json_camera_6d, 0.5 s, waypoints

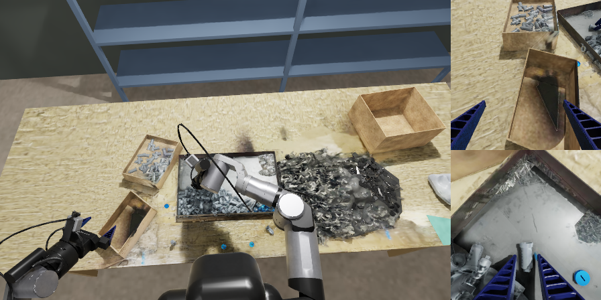R -103 123 1169, -32 12 94, 70 -64 32, 29. L -446 263 977, 27 -39 88, 95 25 -19, 103. Camera 1105, -2 -48 -88
{"right": {"position": [-0.103, 0.123, 1.169], "rotation": [-0.638, -0.761, -0.117, 0.700, -0.637, 0.324], "gripper": 0.029}, "left": {"position": [-0.446, 0.263, 0.977], "rotation": [0.150, -0.887, -0.436, 0.950, 0.251, -0.185], "gripper": 0.103}}

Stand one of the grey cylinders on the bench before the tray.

{"right": {"position": [-0.105, 0.127, 1.176], "rotation": [-0.640, -0.758, -0.127, 0.695, -0.641, 0.324], "gripper": 0.009}, "left": {"position": [-0.446, 0.263, 0.977], "rotation": [0.150, -0.887, -0.436, 0.950, 0.251, -0.185], "gripper": 0.103}}
